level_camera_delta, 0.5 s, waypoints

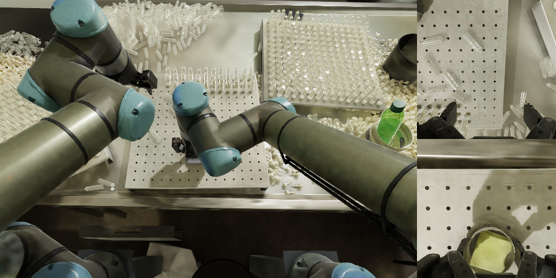R -29 699 277, 0 100 0, -100 0 0, 62. L -209 554 417, 0 97 25, -100 0 1, 87. Camera 767, 1 90 43, 100 -1 0

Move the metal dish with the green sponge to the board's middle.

R500500500500500500518 L500500500
